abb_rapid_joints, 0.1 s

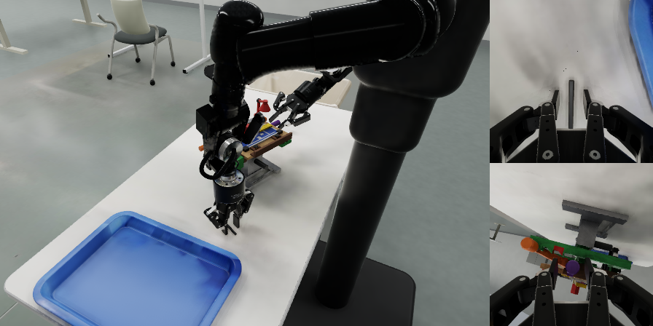R joints 29 -29 9 70 31 18 -8, 328 -67 123, 36 80 -48, -93 27 -26, 39. L joints -71 18 51 -72 49 -16 4, 267 301 12, -1 0 -100, 37 93 -1, 35. Camera -76 807 677, 41 -69 -60, -86 -52 1
T_ROB_R: MoveAbsJ [28.7,-28.6,8.7,70.2,30.6,17.5,-8.3], vmax, fine, tool0;
T_ROB_R: g_MoveTo 38.7;
T_ROB_L: MoveAbsJ [-71.3,17.7,51.5,-71.7,49.5,-15.8,4.1], vmax, fine, tool0;
T_ROB_L: g_MoveTo 35.1;

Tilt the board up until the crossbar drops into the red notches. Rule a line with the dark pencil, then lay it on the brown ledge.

T_ROB_R: g_MoveTo 0.0;
T_ROB_L: MoveAbsJ [-71.6,17.9,51.4,-72.0,49.5,-16.0,4.2], vmax, fine, tool0;
T_ROB_L: g_MoveTo 0.0;
